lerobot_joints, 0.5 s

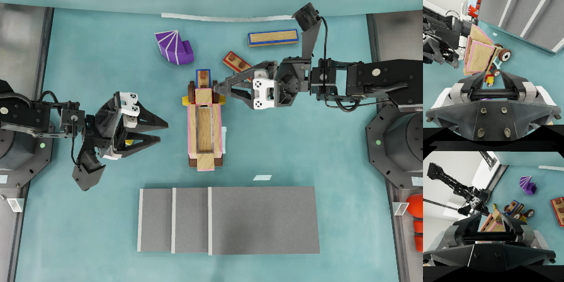R joints -11 -9 47 -9 -18 61, 73 -29 196, 13 93 -35, 55 -36 -75, 55. L joints 1 -13 65 -1 -21 66, 9 112 108, 2 -86 -52, -43 46 -78, 42. Camera -131 8 668, 21 -1 -98, 0 -100 1
{"right_j1.pos": -10.5, "right_j2.pos": -9.2, "right_j3.pos": 47.1, "right_j4.pos": -9.0, "right_j5.pos": -17.9, "right_j6.pos": 61.0, "right_grip.pos": 82, "left_j1.pos": 1.1, "left_j2.pos": -13.4, "left_j3.pos": 64.9, "left_j4.pos": -1.1, "left_j5.pos": -20.7, "left_j6.pos": 66.2, "left_grip.pos": 64}

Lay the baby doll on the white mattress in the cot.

{"right_j1.pos": -18.7, "right_j2.pos": 2.7, "right_j3.pos": 20.8, "right_j4.pos": 4.0, "right_j5.pos": 19.4, "right_j6.pos": 14.1, "right_grip.pos": 81, "left_j1.pos": 3.6, "left_j2.pos": -21.7, "left_j3.pos": 57.1, "left_j4.pos": 4.6, "left_j5.pos": 23.0, "left_j6.pos": 43.5, "left_grip.pos": 63}
